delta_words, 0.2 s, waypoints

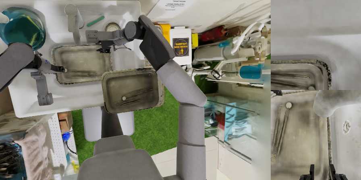R -19 754 102, -56 82 -13, -8 10 99, 28. L -217 755 -24, 7 98 -18, -99 6 -9, 29. Camera 738, 22 96 -16, 98 -22 0

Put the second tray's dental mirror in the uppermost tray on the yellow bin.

R right 3 up 10 tipaway 0 open 1 L up 10 near 1 tipaway 0 open 1
